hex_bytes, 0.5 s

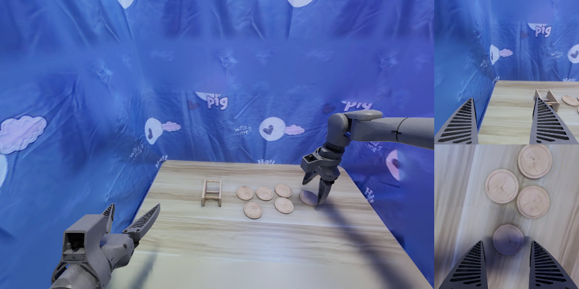R 407 608 497, 0 100 0, -18 0 98, 95. L -234 434 299, 0 35 94, 100 1 0, 119. Base. Camera 660, 0 58 81, 100 0 0

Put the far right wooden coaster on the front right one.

7E683D96C7F38047F8316800800800800800800032800800800
